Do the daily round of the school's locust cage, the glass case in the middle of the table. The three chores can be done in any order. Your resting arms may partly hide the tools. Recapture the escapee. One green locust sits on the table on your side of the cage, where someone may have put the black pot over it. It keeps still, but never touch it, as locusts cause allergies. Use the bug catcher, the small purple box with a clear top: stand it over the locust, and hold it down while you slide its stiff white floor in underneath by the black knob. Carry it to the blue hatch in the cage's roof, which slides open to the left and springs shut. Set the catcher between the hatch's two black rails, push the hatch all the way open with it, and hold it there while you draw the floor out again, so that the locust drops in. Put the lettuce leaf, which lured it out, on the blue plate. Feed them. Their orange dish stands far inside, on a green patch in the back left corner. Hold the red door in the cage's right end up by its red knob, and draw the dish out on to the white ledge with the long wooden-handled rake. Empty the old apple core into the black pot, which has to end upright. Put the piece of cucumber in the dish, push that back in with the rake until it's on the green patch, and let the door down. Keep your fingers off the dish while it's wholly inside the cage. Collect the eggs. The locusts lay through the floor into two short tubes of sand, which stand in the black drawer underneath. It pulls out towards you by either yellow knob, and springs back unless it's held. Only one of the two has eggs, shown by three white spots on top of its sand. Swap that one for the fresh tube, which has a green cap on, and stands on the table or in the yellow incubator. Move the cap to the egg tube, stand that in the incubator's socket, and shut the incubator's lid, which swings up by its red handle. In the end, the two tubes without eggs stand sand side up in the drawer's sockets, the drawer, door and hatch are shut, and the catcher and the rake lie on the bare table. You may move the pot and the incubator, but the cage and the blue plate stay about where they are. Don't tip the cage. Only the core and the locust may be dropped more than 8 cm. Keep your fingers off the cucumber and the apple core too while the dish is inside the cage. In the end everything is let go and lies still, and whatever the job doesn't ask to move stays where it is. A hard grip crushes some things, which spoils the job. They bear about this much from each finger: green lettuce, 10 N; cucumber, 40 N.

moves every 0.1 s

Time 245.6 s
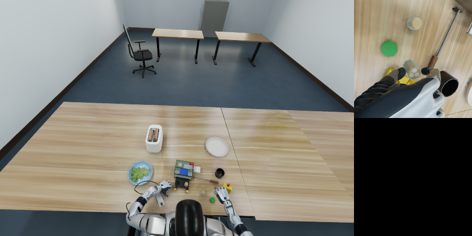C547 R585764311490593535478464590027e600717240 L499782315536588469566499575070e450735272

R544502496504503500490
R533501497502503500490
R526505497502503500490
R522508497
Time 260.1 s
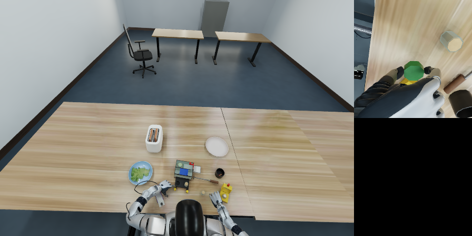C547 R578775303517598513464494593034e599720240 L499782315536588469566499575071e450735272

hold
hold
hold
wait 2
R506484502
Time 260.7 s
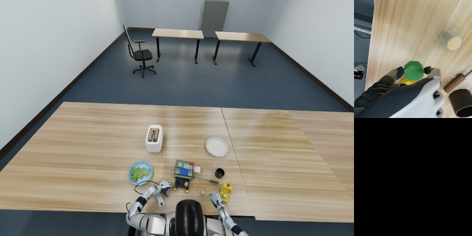C547 R579775303517598513465494593034e599719240 L499782315536588469566499575071e450735272

R512469504
R524471509501501501490
R530483515503502502490
R534493515502502502490
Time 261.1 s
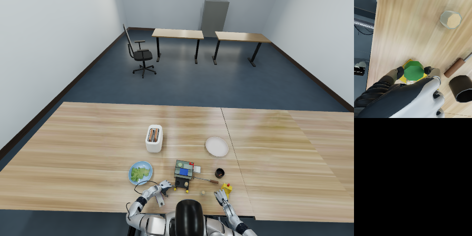C547 R587767305517598512465494594034e602710242 L499782315536588469566499575071e450735272

R527497510
R523501507500502501490
R521503506
R521504506
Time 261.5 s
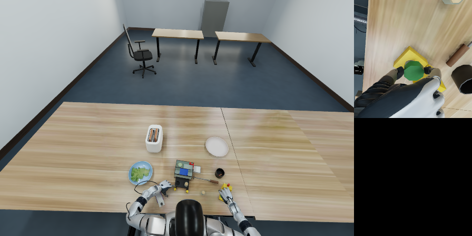C547 R595767307516598513467493594034e602708244 L499782315536588469566499575071e450735272

R517505503
R514504502
R513503502
R511503502500501499490
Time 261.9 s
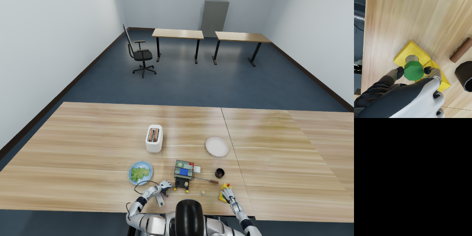C547 R599769308516598512467494594034e603709245 L499782315536588469566499575071e450735272

R508505501
R505507500
R504508500
R504506500
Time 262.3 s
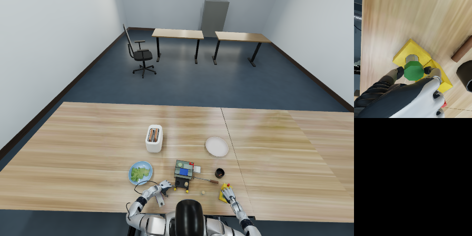C547 R600770309516598513468493594034e603711245 L499782315536588469566499575071e450735272

R503503499
R503501500
R502501500
R502500501
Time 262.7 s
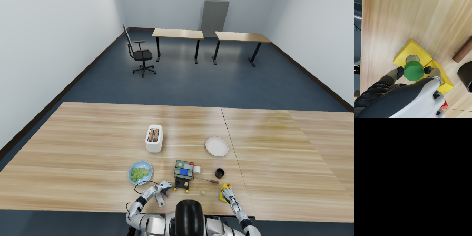C547 R600771308516598512468494594034e602711245 L499782315536588469566499575071e450735272

R502501500
R503500501
hold
hold
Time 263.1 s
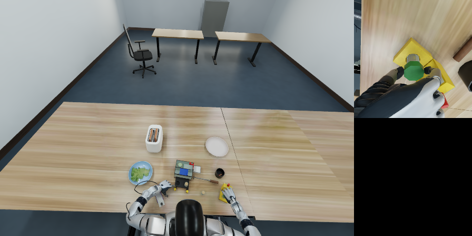C547 R601771308517598512468494594034e602711245 L499782315536588469566499575071e450735272

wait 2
R500501500
R499502499
R500503499
R500503500
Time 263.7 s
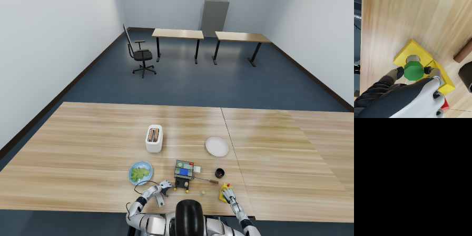C547 R600772308517598512468494594034e602712245 L499782315536588469566499575071e450735272

R500503500
R500503500
R500502499
R501502500
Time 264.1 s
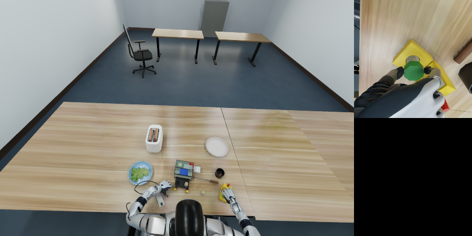C547 R600772308517598512467494594034e602712245 L499782315536588469566499575071e450735272

R501502500
R501503499
R500503499
R500503499
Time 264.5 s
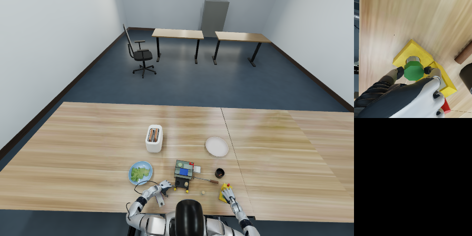C547 R601773308517598512468494594034e602713245 L499782315536588469566499575071e450735272

R500503500
R500503500
R500502500
hold
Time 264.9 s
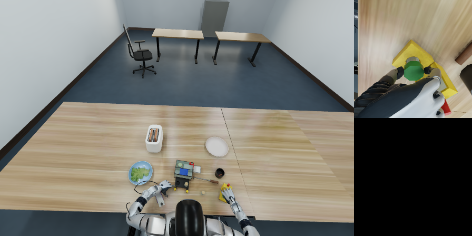C547 R601774309517598512468494594034e602714246 L499782315536588469566499575071e450735272

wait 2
R500502499
R500503499
R500503500
R500503500
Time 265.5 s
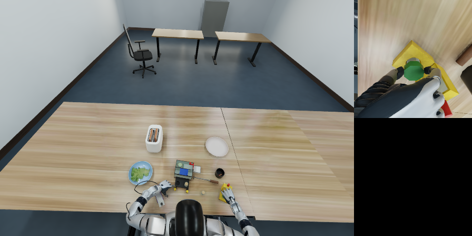C547 R601775308517598512468494594034e602715246 L499782315536588469566499575071e450735272

R500502500
R500502500
R500501500500500500519
R500501500500500500519
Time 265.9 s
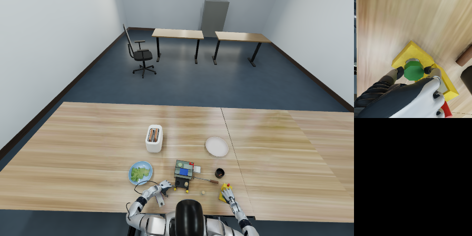C547 R601775309517598513468493594034e602715246 L499782315536588469566499575071e450735272

R500501499500501500512
hold
hold
hold
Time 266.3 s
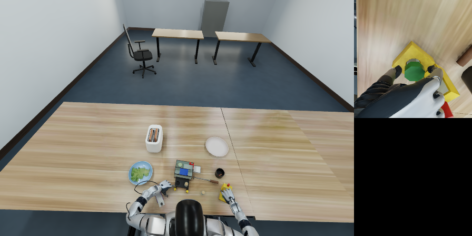C547 R600775308517598513468493595045e602715245 L499782315536588469566499575071e450735272

hold
R500496500
R500492500
R500478501
R500466503501501501500
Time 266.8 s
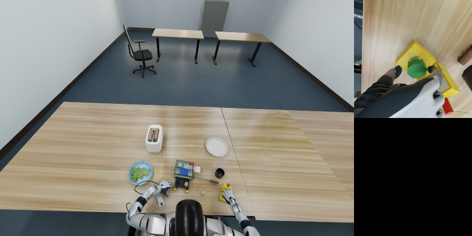C547 R601772307518598510468496595045e602711245 L499782315536588469566499575071e450735272

R499448508502503503500
R499436513504506504500
R500446523507512506500
R502459531510517506500
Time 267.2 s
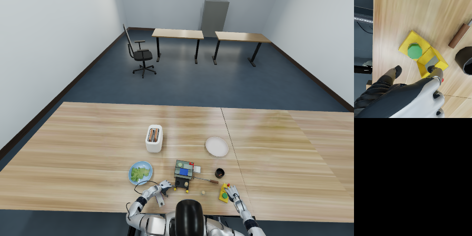C547 R602756309516598510477494597045e602700244 L499782315536588469566499575071e450735272

R507480528508521507500
R510493521504523507500
R511501517503523508495
R512505514501524508495
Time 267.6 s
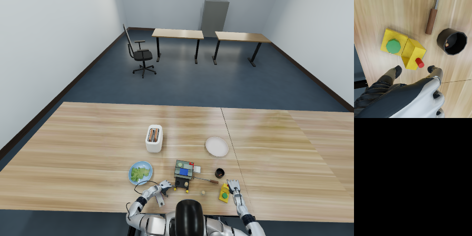C547 R604751319511598516503484599044e603702248 L499782315536588469566499575071e450735272

R510507506499517505500
R509508504498515504500
R508506505499514504500
R507502510501514504500
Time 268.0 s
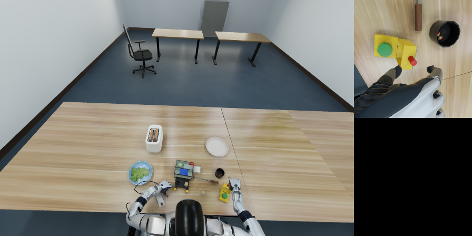C547 R606752323508598516521483596043e604706252 L499782315536588469566499575071e450735272

R506506503499511503500
R506506501499508502500
R506505503500508501500
R506503507501508501500
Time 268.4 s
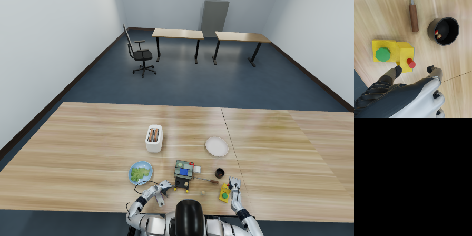C547 R607754324505599515532484594043e604710254 L499782315536588469566499575071e450735272

R507504506501508501500
R507504505501508501500
R506502503501505500500
R504500502
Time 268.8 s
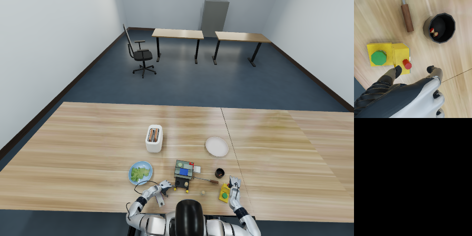C547 R608755326504599515539484591043e603714256 L499782315536588469566499575071e450735272

R503498501
R502497502
R502497502
R502497502
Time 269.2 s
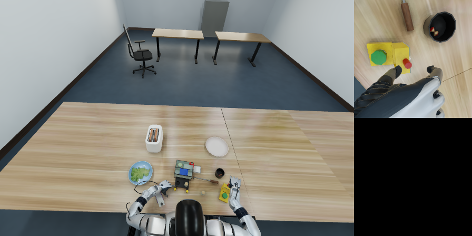C547 R609755326505599515539484591043e603714256 L499782315536588469566499575071e450735272

R502498501
R501498501
R501498501
R500498501
R500498501
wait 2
R499507500
R499516499
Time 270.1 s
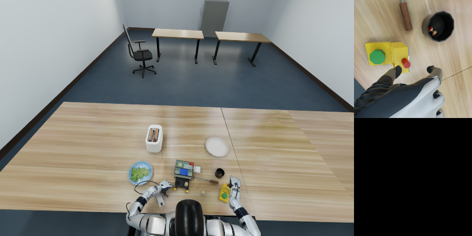C547 R609756326506599516539483590043e603714256 L499782315536588469566499575071e450735272

R500522498499500500491
R500523498498500500491
R499514496499499500491
R497506493499499500495
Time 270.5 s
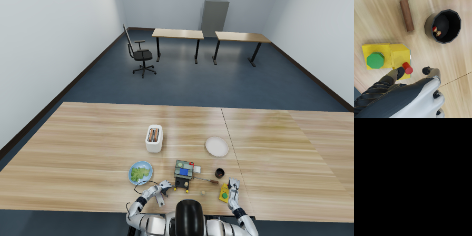C547 R609762325506599515539484591029e602718255 L499782315536588469566499575071e450735272

R495500487
R492496486
R490498483
R489498483502500501500
